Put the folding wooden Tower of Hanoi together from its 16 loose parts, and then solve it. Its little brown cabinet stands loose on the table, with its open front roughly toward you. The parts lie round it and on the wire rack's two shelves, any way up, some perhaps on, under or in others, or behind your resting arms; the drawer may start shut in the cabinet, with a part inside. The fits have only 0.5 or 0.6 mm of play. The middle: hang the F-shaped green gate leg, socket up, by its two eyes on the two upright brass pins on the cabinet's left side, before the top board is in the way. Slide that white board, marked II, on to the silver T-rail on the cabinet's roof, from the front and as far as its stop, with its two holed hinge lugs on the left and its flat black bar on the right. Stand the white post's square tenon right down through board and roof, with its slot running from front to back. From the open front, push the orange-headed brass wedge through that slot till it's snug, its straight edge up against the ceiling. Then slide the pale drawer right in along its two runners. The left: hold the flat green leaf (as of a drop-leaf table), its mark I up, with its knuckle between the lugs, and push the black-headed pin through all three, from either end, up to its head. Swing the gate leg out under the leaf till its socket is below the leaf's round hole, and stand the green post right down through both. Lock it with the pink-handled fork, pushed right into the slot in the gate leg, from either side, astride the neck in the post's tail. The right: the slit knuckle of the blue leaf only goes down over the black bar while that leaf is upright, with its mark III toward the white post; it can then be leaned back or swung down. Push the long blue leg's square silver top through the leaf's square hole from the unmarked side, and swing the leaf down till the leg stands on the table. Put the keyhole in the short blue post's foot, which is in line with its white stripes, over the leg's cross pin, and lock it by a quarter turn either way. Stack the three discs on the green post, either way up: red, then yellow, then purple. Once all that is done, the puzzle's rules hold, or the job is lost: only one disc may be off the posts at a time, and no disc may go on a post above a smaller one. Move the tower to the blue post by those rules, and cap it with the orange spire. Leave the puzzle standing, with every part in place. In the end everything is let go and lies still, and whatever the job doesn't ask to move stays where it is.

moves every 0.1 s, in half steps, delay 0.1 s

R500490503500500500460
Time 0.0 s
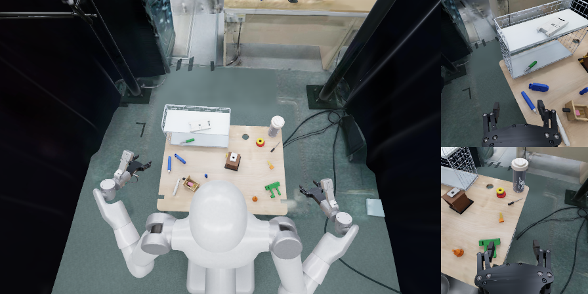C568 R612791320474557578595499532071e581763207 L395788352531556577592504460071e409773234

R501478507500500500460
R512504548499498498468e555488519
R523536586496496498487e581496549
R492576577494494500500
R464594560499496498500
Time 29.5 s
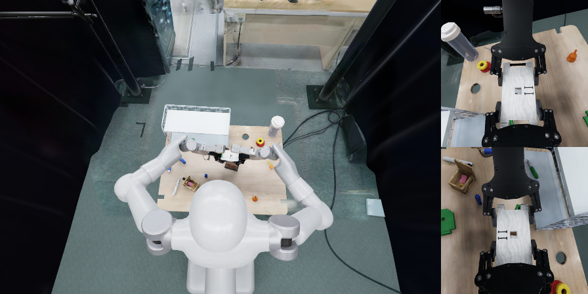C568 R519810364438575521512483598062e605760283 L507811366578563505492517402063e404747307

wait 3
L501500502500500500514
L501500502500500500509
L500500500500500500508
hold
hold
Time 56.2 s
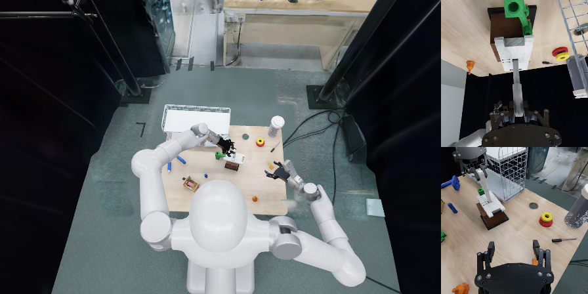C568 R569811349439547564572500569071e619744235 L518806371571568481526499597016e427730326

L496506498
L499502498
L499498498
L500496500
L504492502
L504492502
L503494500
L503494500
L504494502
L506494500
L506494500
L506494500
L506494500
L506494500
L504494499
L503496500
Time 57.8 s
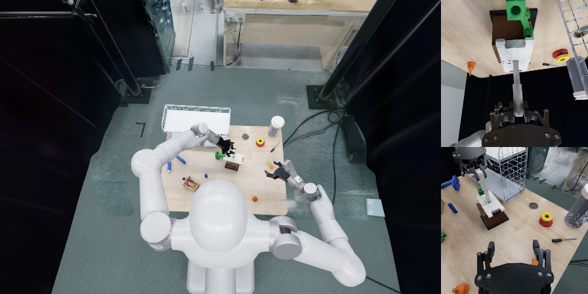C568 R569811349439547564572500569071e619744235 L518807371570569481526500597016e427730326

hold
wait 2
L503502500
L504506502500500497490
L506506500
L502508499
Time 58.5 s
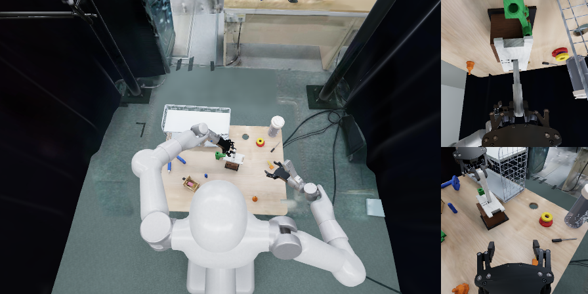C568 R569811349439547564572500569071e619744235 L518807371571568481526499597016e427730326

L502512499
L500516497
L500520497
L500500500500500500490
L500500500
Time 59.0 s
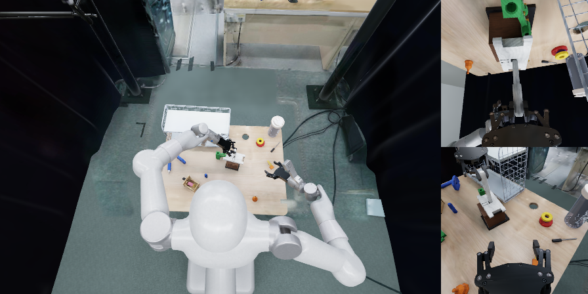C568 R569811349439547564572500569071e619744235 L519807372572567481526499597016e428731326

hold
hold
L496504495
L494506492500500503490
L493504495
L497502500
